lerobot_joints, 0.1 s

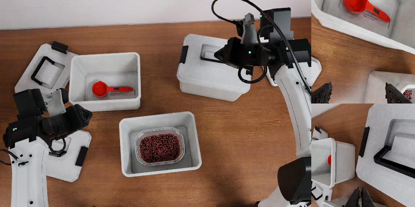R joints 2 107 103 -53 -35 20, 457 -135 252, 42 59 -70, 2 -77 -64, 0. L joints 18 80 62 -53 26 -8, 309 272 164, 42 -32 -85, 26 -85 45, 52. Camera 82 26 913, 33 3 -94, -3 -100 -4
{"right_j1.pos": 2.1, "right_j2.pos": 107.1, "right_j3.pos": 102.8, "right_j4.pos": -53.4, "right_j5.pos": -35.0, "right_j6.pos": 20.4, "right_grip.pos": 0, "left_j1.pos": 18.4, "left_j2.pos": 80.3, "left_j3.pos": 62.2, "left_j4.pos": -52.6, "left_j5.pos": 25.8, "left_j6.pos": -7.6, "left_grip.pos": 60}

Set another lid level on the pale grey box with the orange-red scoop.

{"right_j1.pos": 9.0, "right_j2.pos": 107.4, "right_j3.pos": 100.9, "right_j4.pos": -50.6, "right_j5.pos": -31.5, "right_j6.pos": 2.1, "right_grip.pos": 0, "left_j1.pos": 35.0, "left_j2.pos": 82.5, "left_j3.pos": 60.2, "left_j4.pos": -59.3, "left_j5.pos": 31.2, "left_j6.pos": -5.1, "left_grip.pos": 60}
